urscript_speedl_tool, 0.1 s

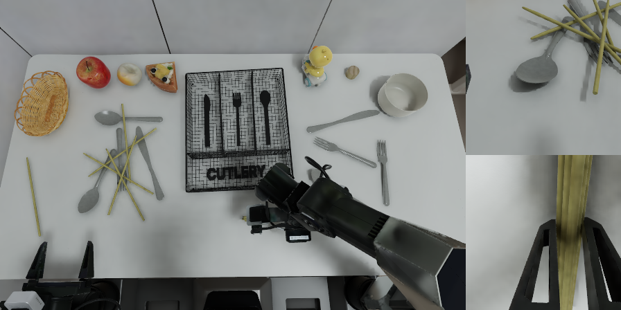R 138 675 41, 1 100 0, -4 0 100, 13. L -335 603 -25, -1 11 99, 100 -8 2, 92. Camera 699, 1 96 27, 100 -1 0

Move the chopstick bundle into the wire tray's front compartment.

speedl(in_tool([0.017, 0.029, -0.074, 0.01, -0.02, -0.01]), a=5) # right
rq_move(237) # right
speedl(in_tool([0.000, 0.000, 0.000, 0.00, 0.00, 0.00]), a=5) # left
rq_move(0) # left
